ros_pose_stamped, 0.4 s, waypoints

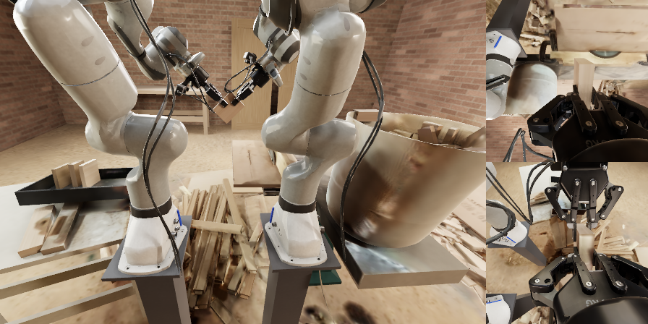R 368 -39 364, 0 71 -71, 100 -1 0, 24. L 368 5 356, 0 -71 -70, 100 0 0, 24. Camera -531 2 533, 89 -8 -45, -8 -100 3
right_pose: {position: {x: 0.3681, y: -0.0387, z: 0.3637}, orientation: {x: -0.656, y: -0.651, z: -0.270, w: 0.271}}
right_gripper: {position: 0.0240}
left_pose: {position: {x: 0.3681, y: 0.0049, z: 0.3564}, orientation: {x: 0.653, y: 0.652, z: -0.273, w: 0.270}}
left_gripper: {position: 0.0240}

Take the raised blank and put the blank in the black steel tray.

right_pose: {position: {x: 0.3678, y: -0.0392, z: 0.3648}, orientation: {x: -0.656, y: -0.650, z: -0.270, w: 0.272}}
right_gripper: {position: 0.0432}
left_pose: {position: {x: 0.3679, y: 0.0047, z: 0.3562}, orientation: {x: 0.654, y: 0.652, z: -0.273, w: 0.270}}
left_gripper: {position: 0.0000}
